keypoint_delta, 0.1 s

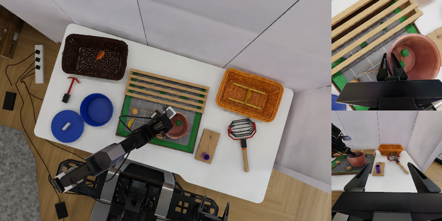R 217 1208 -347, 31 0 95, 95 -1 -31, 98. L 15 1323 25, 46 79 42, 69 -2 -72, 14. Camera 1415, 0 100 4, 100 0 0

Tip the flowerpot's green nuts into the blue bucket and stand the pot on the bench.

L503474500500490514519490495
